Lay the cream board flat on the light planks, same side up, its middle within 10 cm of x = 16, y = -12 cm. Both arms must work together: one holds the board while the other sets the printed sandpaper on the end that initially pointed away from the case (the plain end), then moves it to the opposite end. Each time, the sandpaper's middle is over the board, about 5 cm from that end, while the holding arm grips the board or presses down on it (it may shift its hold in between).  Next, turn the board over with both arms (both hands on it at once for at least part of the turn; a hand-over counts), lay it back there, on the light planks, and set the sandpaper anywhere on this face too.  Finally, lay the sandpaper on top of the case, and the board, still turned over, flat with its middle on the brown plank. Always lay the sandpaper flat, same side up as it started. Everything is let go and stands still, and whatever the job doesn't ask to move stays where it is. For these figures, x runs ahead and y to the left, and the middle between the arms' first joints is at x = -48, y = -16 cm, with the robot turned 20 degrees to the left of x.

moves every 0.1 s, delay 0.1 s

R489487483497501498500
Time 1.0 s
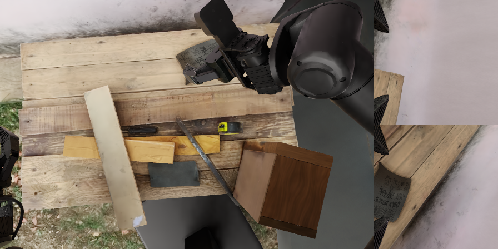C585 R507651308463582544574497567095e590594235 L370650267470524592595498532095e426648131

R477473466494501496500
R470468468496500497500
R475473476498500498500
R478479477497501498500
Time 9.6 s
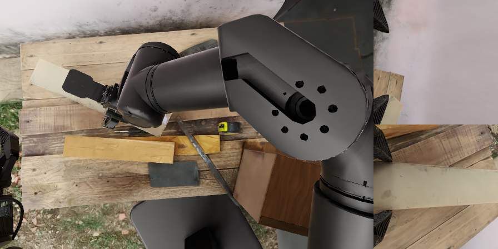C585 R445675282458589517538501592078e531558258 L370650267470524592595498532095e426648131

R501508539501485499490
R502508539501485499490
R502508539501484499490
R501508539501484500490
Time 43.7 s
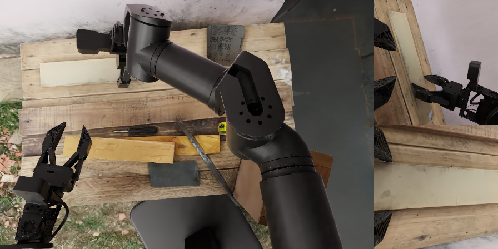C585 R444691309457590498496501600078e524597254 L425660266511542590597516481044e413644126

R502477499
R500479502
R497486505
R498495502
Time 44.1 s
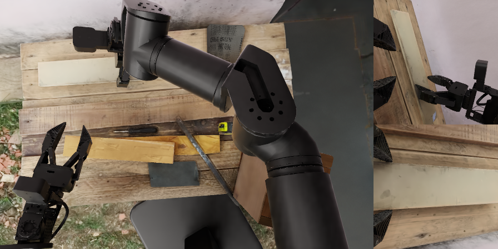C585 R445686309458591498496501600078e526595256 L425660266511542590597516481044e413644126

R498497501
R498497501
R499497502
R499497501
R499498501
hold
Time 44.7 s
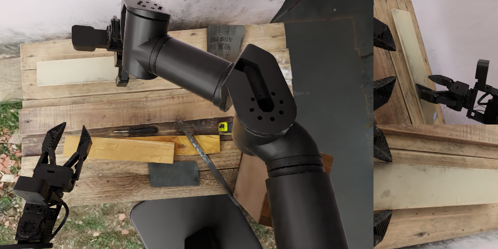C585 R444685309458591497496501600078e526595256 L425660266511542590597516481044e413644126

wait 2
R500509500
R500518500
R500516498
R500512496
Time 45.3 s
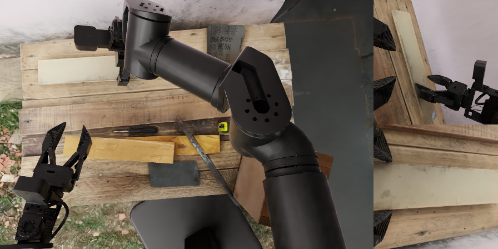C585 R445687310457590498497500600078e525596255 L425660266511542590597516481044e413644126

R499507498
R500506498500499500514
R500504498500499500510
R500503498500500500508
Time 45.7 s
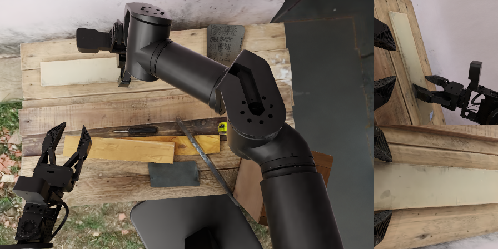C585 R445690310458591498497501600078e524597254 L425660266511542590597516481044e413644126

R501503498
R501503497
R502503498
R502502499
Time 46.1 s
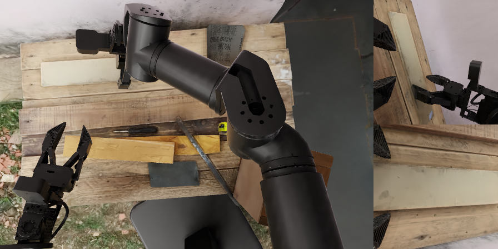C585 R444690309457590498496500600087e524597254 L425660266511542590597516481044e413644126

R501504500
R500507500
R499505499
R498502498
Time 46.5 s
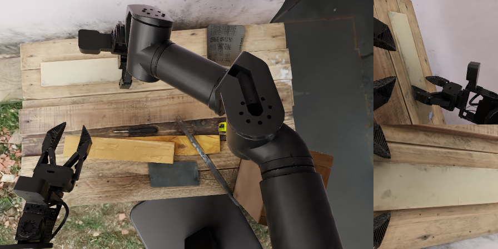C585 R445692310458591498497501600087e524598254 L425660266511542590597516481044e413644126

R498500499500499500460
R498500499500499500460
R498500500500499500460
R498499500500499500460
